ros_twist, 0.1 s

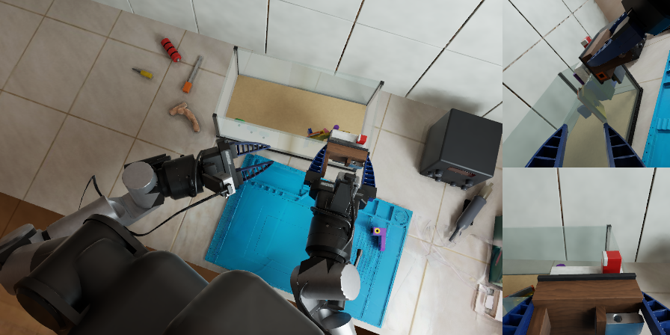R 473 29 154, 89 40 -21, 41 -91 1, 88. L 368 169 139, 82 -56 -4, -47 -65 -60, 33. Camera 127 12 1055, 21 17 -96, 64 -77 0

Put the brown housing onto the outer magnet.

right_twist: {linear: {x: -0.005, y: 0.005, z: -0.020}, angular: {x: 0.01, y: 0.01, z: -0.02}}
right_gripper: {position: 0.047}
left_twist: {linear: {x: 0.000, y: 0.000, z: 0.000}, angular: {x: 0.00, y: 0.00, z: 0.00}}
left_gripper: {position: 0.033}
